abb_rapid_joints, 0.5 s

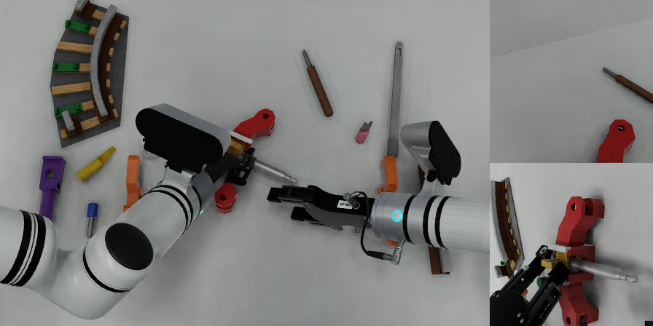R joints 37 86 11 68 14 20 -52, 327 -49 56, 27 74 -62, -22 -58 -79, 53. L joints -60 -101 -1 -84 7 49 66, 405 30 64, 63 -32 -71, -44 -90 1, 42. Camera 110 14 790, 35 0 -93, 0 -100 0
T_ROB_R: MoveAbsJ [37.3,86.4,10.9,68.1,14.3,19.9,-51.7], vmax, fine, tool0;
T_ROB_R: g_MoveTo 53.0;
T_ROB_L: MoveAbsJ [-60.0,-100.8,-0.6,-84.0,7.1,48.8,66.3], vmax, fine, tool0;
T_ROB_L: g_MoveTo 41.8;

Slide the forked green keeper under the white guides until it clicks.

T_ROB_R: MoveAbsJ [37.3,86.5,10.9,68.1,14.3,19.9,-51.7], vmax, fine, tool0;
T_ROB_R: g_MoveTo 54.1;
T_ROB_L: MoveAbsJ [-62.6,-94.5,-1.5,-96.4,-0.7,53.9,69.1], vmax, fine, tool0;
T_ROB_L: g_MoveTo 24.6;
